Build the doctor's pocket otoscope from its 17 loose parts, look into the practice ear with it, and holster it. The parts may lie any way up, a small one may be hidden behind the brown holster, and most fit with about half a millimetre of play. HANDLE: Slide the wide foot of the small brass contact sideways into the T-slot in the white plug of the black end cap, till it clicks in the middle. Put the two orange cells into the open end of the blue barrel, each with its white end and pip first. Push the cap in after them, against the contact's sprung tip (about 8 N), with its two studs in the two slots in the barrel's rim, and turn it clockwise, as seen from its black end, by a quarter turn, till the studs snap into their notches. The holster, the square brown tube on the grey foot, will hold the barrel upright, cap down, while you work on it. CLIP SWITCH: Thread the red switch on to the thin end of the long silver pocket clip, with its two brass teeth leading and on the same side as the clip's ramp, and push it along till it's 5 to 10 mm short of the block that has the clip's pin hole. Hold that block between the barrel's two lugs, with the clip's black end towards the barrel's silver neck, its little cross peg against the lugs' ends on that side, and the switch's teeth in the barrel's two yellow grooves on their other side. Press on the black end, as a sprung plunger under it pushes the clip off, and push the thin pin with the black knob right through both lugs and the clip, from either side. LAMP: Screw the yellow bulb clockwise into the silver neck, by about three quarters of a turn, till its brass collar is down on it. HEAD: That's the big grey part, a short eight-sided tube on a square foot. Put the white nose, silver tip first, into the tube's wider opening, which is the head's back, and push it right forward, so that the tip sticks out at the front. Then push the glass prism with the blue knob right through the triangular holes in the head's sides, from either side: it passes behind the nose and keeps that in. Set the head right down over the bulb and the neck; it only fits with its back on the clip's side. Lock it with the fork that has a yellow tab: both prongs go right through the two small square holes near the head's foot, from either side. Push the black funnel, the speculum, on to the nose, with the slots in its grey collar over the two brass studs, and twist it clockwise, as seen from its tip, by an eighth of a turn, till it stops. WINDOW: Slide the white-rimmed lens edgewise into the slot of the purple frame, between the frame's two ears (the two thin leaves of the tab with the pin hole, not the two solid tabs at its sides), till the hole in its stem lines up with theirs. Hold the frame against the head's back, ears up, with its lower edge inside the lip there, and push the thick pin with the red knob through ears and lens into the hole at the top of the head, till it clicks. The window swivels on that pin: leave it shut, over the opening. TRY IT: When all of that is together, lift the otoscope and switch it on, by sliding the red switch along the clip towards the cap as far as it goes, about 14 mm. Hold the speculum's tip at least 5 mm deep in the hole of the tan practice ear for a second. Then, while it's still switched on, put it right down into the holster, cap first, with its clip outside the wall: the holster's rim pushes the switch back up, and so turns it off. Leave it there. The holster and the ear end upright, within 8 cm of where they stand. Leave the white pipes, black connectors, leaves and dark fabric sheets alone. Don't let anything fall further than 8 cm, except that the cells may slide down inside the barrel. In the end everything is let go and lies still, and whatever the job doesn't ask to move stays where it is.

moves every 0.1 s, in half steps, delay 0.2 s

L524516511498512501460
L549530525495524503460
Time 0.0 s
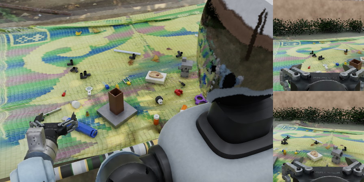C542 R583663459447525581584500555104e647675316 L428662407494525597600501505104e469674255

L549536525495524503461e436456489
L547534525495524503481e430450491
L553544525491528501492
L549538523493526502500
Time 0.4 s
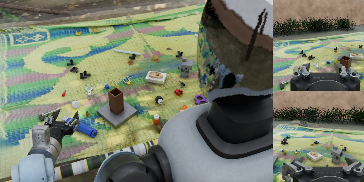C542 R583663459447525581584500555104e647675316 L437666412508527596599504491060e461670254

L547534525495524503500
L553536527495528503500e429466528
L547534525495526503500e430464529
L547538525493524502500
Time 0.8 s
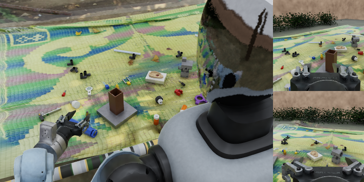C542 R583663459447525581584500555104e647675316 L448673417526531591596505471055e448664257

L554538527493526502500
L549532525495524503500
L546532527495526503500
L552536528495528503500
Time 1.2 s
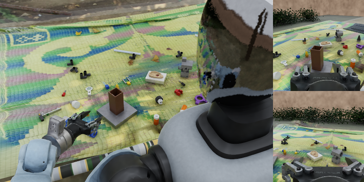C542 R583663459447525581584500555104e647675316 L459681422542536584589505454055e435658266

L542532526496524505500
L546532527495524503500
L552532528495528503500
L544530528495524503500
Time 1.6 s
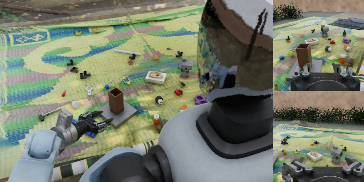C542 R583663459447525581584500555104e647675316 L470688427556539573578505438055e427658278

L545530531495524503500
L551532530495526503500
L546528529497524503500
L546530529495524503500
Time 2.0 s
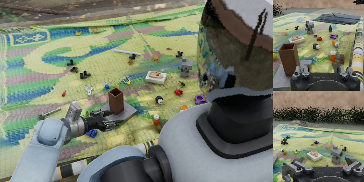C542 R583663459447525581584500555104e647675316 L481694432568543560565504424055e424663293

L551532530495526503500
L548528529495524503500
L545530531495522503500
L549534532497524503500
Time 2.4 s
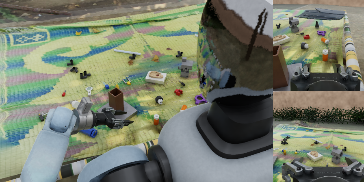C542 R583663459447525581584500555104e647675316 L492701436576547544549502413055e426669309

L550536528496524501500
L526520518498512501500
L519520514498506501500
L522524511
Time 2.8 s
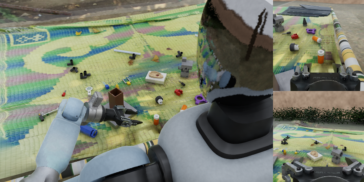C542 R583663459447525581584500555104e647675316 L501707441582549531535500406055e429672324

L528526511500504500500
L520522508
L517516507500504500500
L513512506
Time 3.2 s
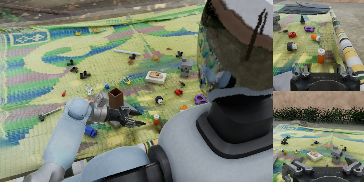C542 R583663459447525581584500555104e647675316 L506712443582550528532500405055e432673329

L511510505
L510510503
L511512504500502500500
L511512504
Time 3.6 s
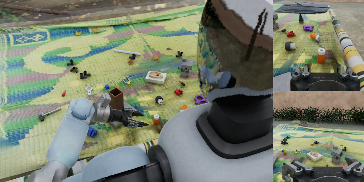C542 R583663459447525581584500555104e647675316 L508714444582550527531500405055e434675331

L508508502
L503502503e495492509
Le494492506
hold
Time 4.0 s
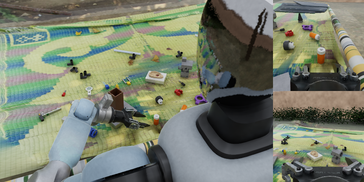C542 R583663459447525581584500555104e647675316 L510716445583550526530500405055e435675332

hold
hold
L510506503499502502486
L520512508499502502486
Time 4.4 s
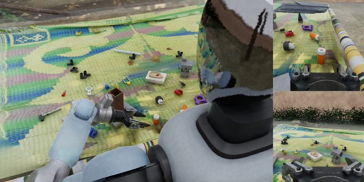C542 R583663459447525581584500555104e647675316 L510716445583550526530500405055e434674333

L530512511500500500490
L529514509
L525514506
L522516505
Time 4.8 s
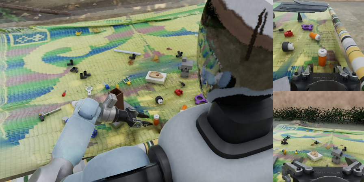C542 R583663459447525581584500555104e647675316 L513718446582550526530500404042e435675335

L518514503
L510508501
L510506501
L512508502
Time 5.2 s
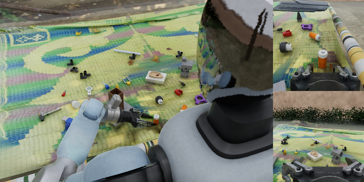C542 R583663459447525581584500555104e647675316 L517720448582550526530500405041e438677336

L516510503502500501500
L514510502
L513506500
L507504498
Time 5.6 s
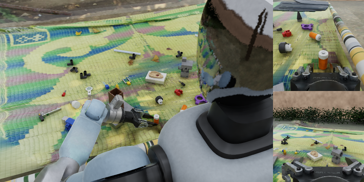C542 R583663459447525581584500555104e647675316 L519721449582551526530501405041e439677337

L502504499
hold
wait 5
L500500500500500500460
L500500500500500500460
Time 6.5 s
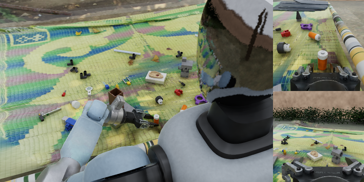C542 R583663459447525581584500555104e647675316 L520722449582550526530501405041e439678337

L500500500500500500471
L500500500500500500477
L500500500500500500477
L500500500500500500477
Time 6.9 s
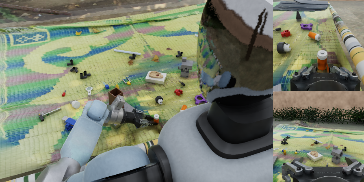C542 R583663459447525581584500555104e647675316 L520722449582550526530501405023e439677338

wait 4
L502468501507508504490
L501438502514518509490
L501440509523524513490
L500468508527526515490
L501492502523528513490
L500496506523526515490
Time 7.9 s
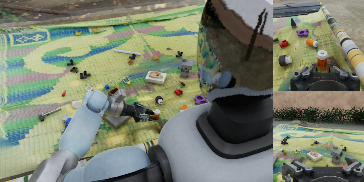C542 R583663459447525581584500555104e647675316 L521714449582554521517514402024e437674342

L500496508524526516490
L502494507525528514490
L500496506523526513490
L500496508523526515490
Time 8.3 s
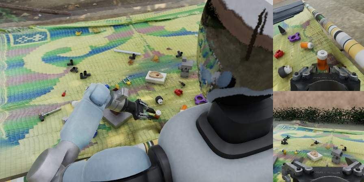C542 R583663459447525581584500555104e647675316 L521714450579559515494532405024e437670348

L500496506523526515490e491466531
L502494507525526514490e489464530
L496498507524528516490
L496498507523526515490
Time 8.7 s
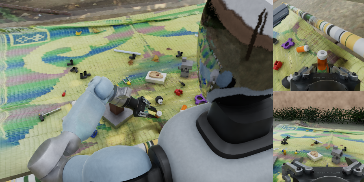C542 R583663459447525581584500555104e647675316 L522713450575565510473545415024e437666354

L501494509523526513490
L502496507525526514490
L502496507525526514490e494470521
L503494505525528514490e492468520
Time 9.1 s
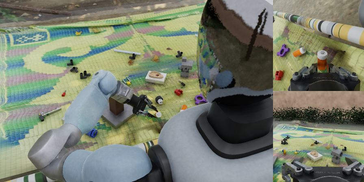C542 R583663459447525581584500555104e647675316 L522714451570571508452555432024e436662358

L499494504524528516490
L503494505523528515490
L507492504523528513490
L505492506525526514490
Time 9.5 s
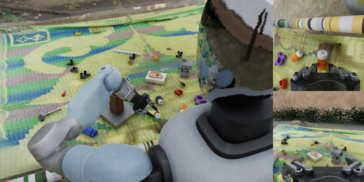C542 R583663459447525581584500555104e647675316 L522714452563577508434558453024e436657362

L503494505525526514490e465404527
L507492504525528514490e453342544
L482500503525530522490
L485502502523528520490
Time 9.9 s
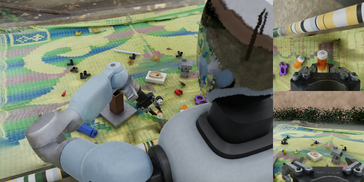C542 R583663459447525581584500555104e647675316 L525713453558580510423559477024e434648366

L494500500524528518490
L500498500524528516490
L504496501523528515490e506452514
L504496501523528515490e507456512
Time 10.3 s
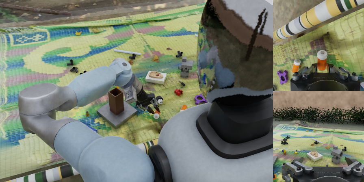C542 R583663459447525581584500555104e647675316 L523713454550586515413550504024e430626372

L503494505524528516490
L503496503523526513490
L508494502523526513490e506460508
L508494502523528513490e509448511
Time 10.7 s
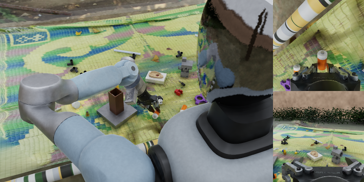C542 R583663459447525581584500555104e647675316 L523713454543588520412536530024e431619374

L503494503524528516490
L501498502525526514490
L506500500523528513490e512454508
L504500501523528513490e517442512
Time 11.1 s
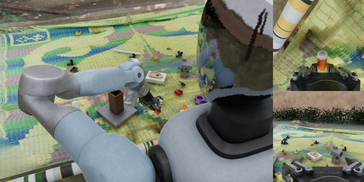C542 R583663459447525581584500555104e647675316 L524713455538588528417520552024e433612375

L499506502517520512490
L499516498508512507490
L502516499507508504490
L504514499506506502490e515478511
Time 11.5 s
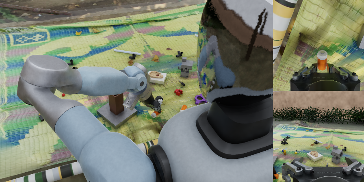C542 R583663459447525581584500555104e647675316 L524715456536587534425505566024e435605377

L502514499505508504490e519474512
L498512501506508506490
L499510502505506504490
L502506499
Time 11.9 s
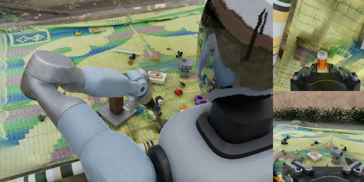C542 R583663459447525581584500555104e647675316 L524718456535586535429500571024e437603378

L504500499
hold
hold
L501504502
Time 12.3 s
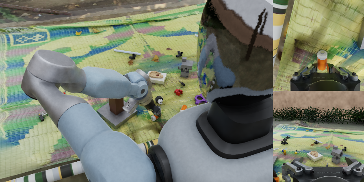C542 R583663459447525581584500555104e647675316 L524719455535587536431498572024e438603379

L502510501
L500514500
L498514499
L499514502
L500516500
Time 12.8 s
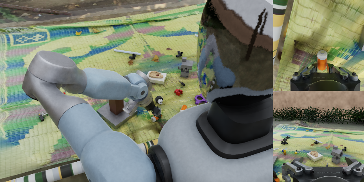C542 R583663459447525581584500555104e647675316 L524721456535586536431498572024e438604379

L500500500
L500500500500500500490
L500500500
hold
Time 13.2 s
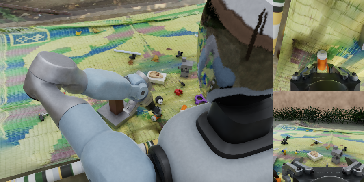C542 R583663459447525581584500555104e647675316 L525721457536586537431498572024e438605380

hold
L500500500500500500516
L500500500500500500516
L500500500500500500514
hold
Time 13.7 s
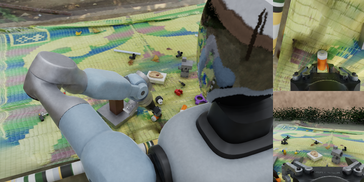C542 R583663459447525581584500555104e647675316 L525721457536586537431498572024e438605380

hold
hold
hold
hold
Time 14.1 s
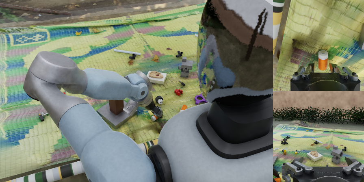C542 R583663459447525581584500555104e647675316 L525721457536586537431498572038e438604379

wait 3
L489458496500498500507
L477418493500496500507
L460402521502490501505
L448416539499484502500
L444442548499480502500e505448489
L444456552501480502500e514454496
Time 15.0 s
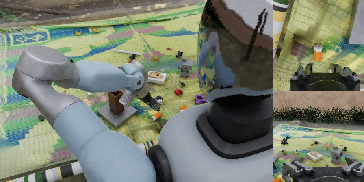C542 R583663459447525581584500555104e647675316 L519708458533587537427499568045e435597375

L446470546499484504500
L444474546499482502500
L441476549499480502500
L444476546499480502500e516470503
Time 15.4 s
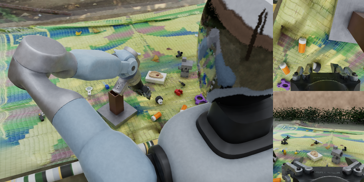C542 R583663459447525581584500555104e647675316 L508700467527587540418499558045e436590374

L443476549502480501500e522466505
L439480548502480501500
L436484545502480501500
L438486544502480501500
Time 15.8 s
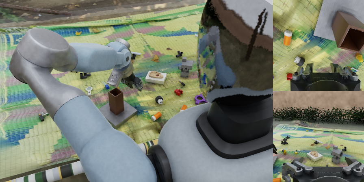C542 R583663459447525581584500555104e647675316 L497697476521588543411499546045e438586374

L437492541500480500500e516488509
L438496539500480500500e520486510
L436500545502480501500
L438506546502480499500
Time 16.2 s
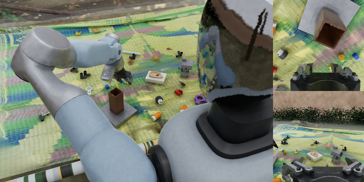C542 R583663459447525581584500555104e647675316 L485695484516587546405500533045e439586375

L445516537502482501500
L466512521502490501500
L487520515500496500500e517504514
L493526515e519508519
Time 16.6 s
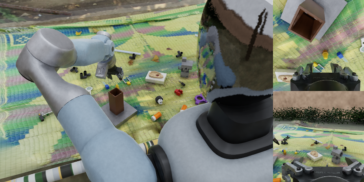C542 R583663459447525581584500555104e647675316 L474696492510587549402499521045e441588378

L493530515500498500500
L492524512
L495520509
L498514508500498500500
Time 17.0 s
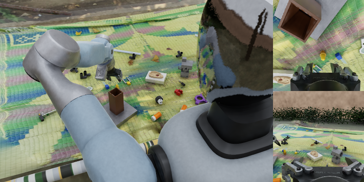C542 R583663459447525581584500555104e647675316 L472701495509587549402500519045e444590380

L498514508
L498514508
L498514506
L498512506
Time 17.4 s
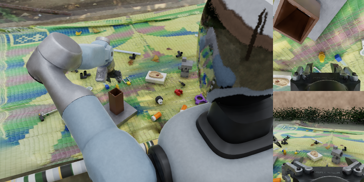C542 R583663459447525581584500555104e647675316 L472704497509587549402500518045e444593382

L499506504
hold
hold
hold
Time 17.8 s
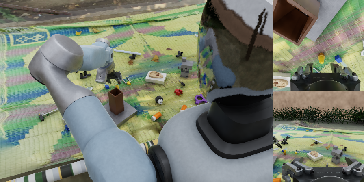C542 R583663459447525581584500555104e647675316 L471706497509587549402500518045e445594383

hold
L502510507502498501486
L504520514502498501486
L509528513500498500490
L506526514
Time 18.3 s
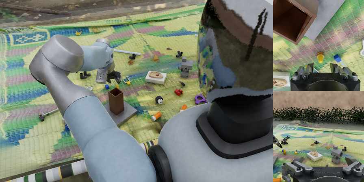C542 R583663459447525581584500555104e647675316 L471707499508586550401500517038e446595383

L504524514
L502520513
L503516511
L500508506
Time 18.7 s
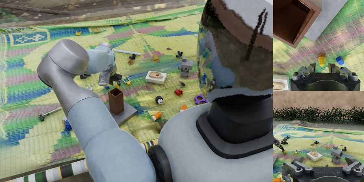C542 R583663459447525581584500555104e647675316 L472712501508586550401500516032e448600386

L501508504
L500510506
L502514507
L501514509
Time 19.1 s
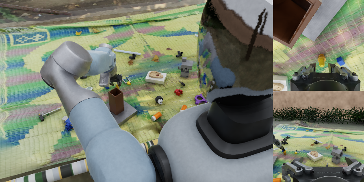C542 R583663459447525581584500555104e647675316 L473714503508586550401500516032e449602387

L500508506
hold
hold
hold
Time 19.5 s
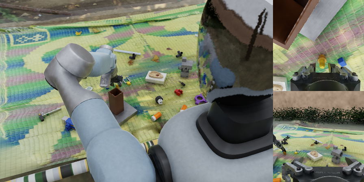C542 R583663459447525581584500555104e647675316 L473716504508586550401500516032e451604388

hold
L501500498500500500468
L501500498500500500468
L501500498500500500480
L500500500500500500486
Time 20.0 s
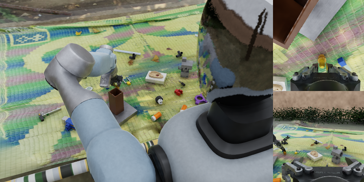C542 R583663459447525581584500555104e647675316 L473716504508586550401500516017e451604388

L500500500500500500486
L500500500500500500486
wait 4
L507456490498502499490
L514414481496504499490
L533398466494512498490
L551414444493520496490
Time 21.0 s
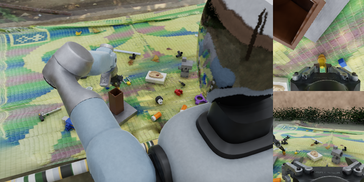C542 R583663459447525581584500555104e647675316 L474712502508587548401500517015e450601387

L557450436493520496490
L550470440495518496490
L552482441493520496490
L531486466496512499490
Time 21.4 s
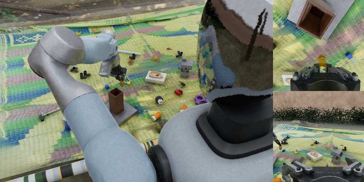C542 R583663459447525581584500555104e647675316 L482698491515589543404503528015e446588381

L531492468498512499490
L544496453499518498490e504470489
L551498442499522496490e502466486
L528498463498514499490
